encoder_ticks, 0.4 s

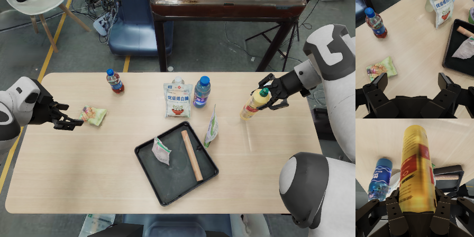R joints -9 36 -13 -84 41 86 -6, 607 -310 213, -21 68 -71, -95 -32 -2, 51. L joints 15 -15 6 -144 -36 134 37, 468 348 278, 33 -36 -87, -61 -79 9, 85. Camera 223 -32 895, 38 3 -92, 8 -100 -1
1944,2458,1897,1091,2514,3030,1979,51,2217,1873,2121,409,1634,3572,2469,85

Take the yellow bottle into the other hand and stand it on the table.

1943,2401,1904,1122,2494,2956,2045,11,2180,1845,2154,398,1531,3520,2589,85
